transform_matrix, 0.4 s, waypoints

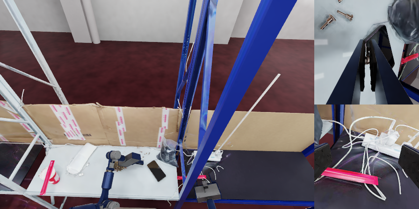R 388 -400 127, 93 -1 -37, 10 -96 27, 86. L 504 43 62, 18 -65 -74, 8 -74 67, 4. Camera -43 -56 1281, 70 -1 -71, 1 -100 2
right matrix: 0.359 0.100 0.928 0.388 0.291 -0.957 -0.009 -0.400 0.887 0.273 -0.373 0.127; gripper: 0.086
left matrix: 0.980 0.079 0.182 0.504 0.180 -0.740 -0.648 0.043 0.084 0.668 -0.739 0.062; gripper: 0.004

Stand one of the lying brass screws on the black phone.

right matrix: 0.360 0.100 0.927 0.388 0.292 -0.956 -0.011 -0.400 0.886 0.275 -0.374 0.127
left matrix: 0.897 -0.332 0.293 0.491 -0.012 -0.679 -0.734 -0.002 0.442 0.655 -0.613 0.064; gripper: 0.000
